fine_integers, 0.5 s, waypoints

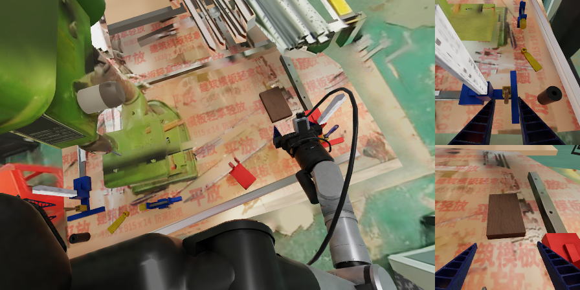R 318 -504 51, 87 -4 -48, -4 -100 2, 95. L 281 343 122, -4 -77 -63, -100 6 0, 36. Camera 74 -247 843, 31 1 -95, -31 -94 -11
31800,-50356,5135,26731,-324,15777,9518,28110,34259,12242,16382,-17290,7767,3600

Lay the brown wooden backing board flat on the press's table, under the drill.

38283,-50264,1271,28069,456,14496,9577,28097,34261,12234,16398,-17285,7762,3708
